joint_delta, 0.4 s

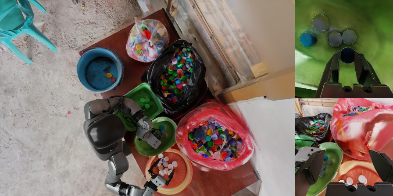R joints 18 -20 -64 -36 36 38 69, 177 -278 202, 89 39 -25, 39 -92 -5, 82. L joints -72 -5 -60 18 -101 78 57, 168 -126 38, 9 -29 -95, -94 -35 2, 23. Camera 214 -11 1454, 4 6 -100, 88 -48 0

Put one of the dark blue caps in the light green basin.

L514494468514572479441512
